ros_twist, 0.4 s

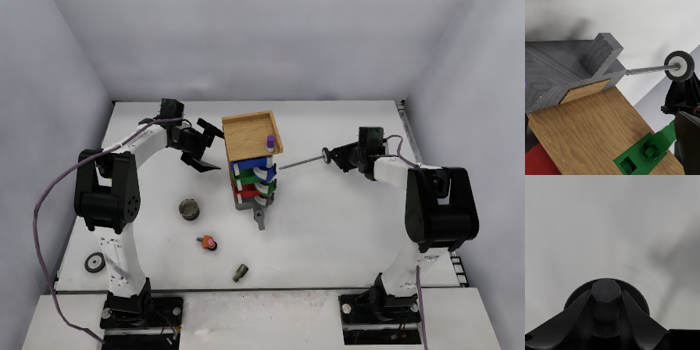R 459 -246 61, 71 10 -70, -66 -25 -71, 17. L 440 117 96, 29 -62 -73, 66 -43 62, 92. Camera -109 9 852, 53 -2 -85, -2 -100 1

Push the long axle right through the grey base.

right_twist: {linear: {x: -0.008, y: 0.025, z: -0.012}, angular: {x: 0.05, y: 0.02, z: -0.06}}
right_gripper: {position: 0.000}
left_twist: {linear: {x: 0.001, y: 0.001, z: 0.001}, angular: {x: 0.00, y: 0.00, z: 0.00}}
left_gripper: {position: 0.093}
